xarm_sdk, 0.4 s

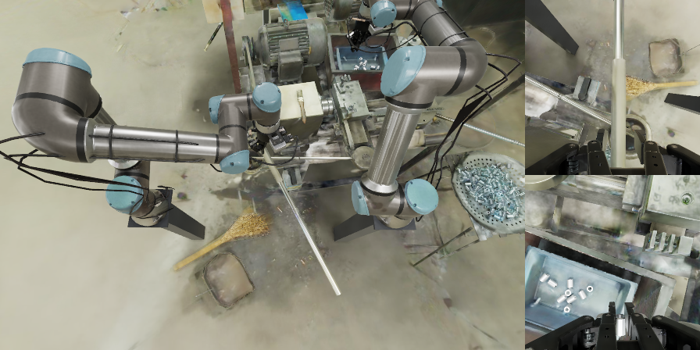R 708 -379 939, 0 0 -100, -35 93 0, 14. L 189 12 976, 0 0 -100, -45 89 0, 40. Camera -237 12 1846, 34 2 -94, 1 -100 -2
right.set_servo_cartesian([707.6, -379.2, 938.6, -179.9, -0.1, -159.2])
right.set_gripper_position(140)
left.set_servo_cartesian([188.7, 11.7, 975.8, -180.0, 0.0, -153.4])
left.set_gripper_position(387)

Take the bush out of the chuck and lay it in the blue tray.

right.set_servo_cartesian([764.0, -419.5, 884.7, -179.9, -0.1, -178.7])
right.set_gripper_position(0)
left.set_servo_cartesian([188.7, 11.5, 975.8, -180.0, 0.0, -153.4])
left.set_gripper_position(384)
